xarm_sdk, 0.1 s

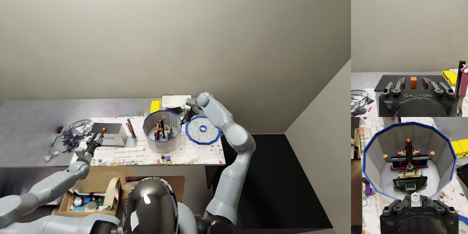R 668 -129 219, 13 46 -88, 97 -26 1, 21. L 603 439 240, 98 -9 -20, -9 -100 0, 39. Camera -51 -62 1164, 64 -2 -77, -5 -100 -2
right.set_servo_cartesian([668.5, -128.6, 219.0, 179.6, -28.6, 75.2])
right.set_gripper_position(173)
left.set_servo_cartesian([602.9, 439.0, 240.1, 178.9, -78.4, -4.3])
left.set_gripper_position(329)

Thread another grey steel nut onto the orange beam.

right.set_servo_cartesian([677.6, -65.1, 209.0, 179.8, -28.2, 77.7])
right.set_gripper_position(0)
left.set_servo_cartesian([602.9, 439.1, 240.1, 179.0, -78.3, -4.4])
left.set_gripper_position(338)
